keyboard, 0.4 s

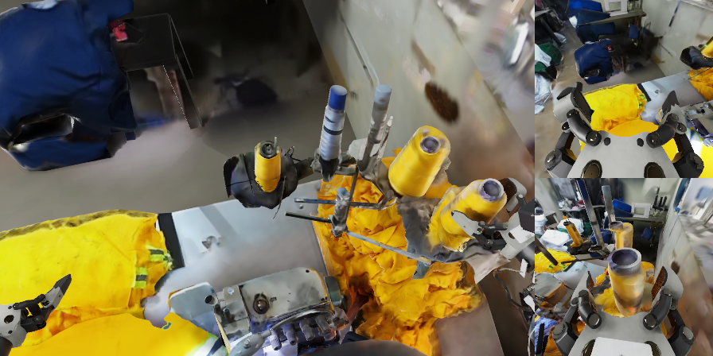R 365 690 349, -54 7 84, 84 0 54, 106. L -377 679 211, 6 26 96, 100 2 -6, 121. Camera 1061, 0 87 49, 100 0 0

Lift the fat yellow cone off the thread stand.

R> r1 x1
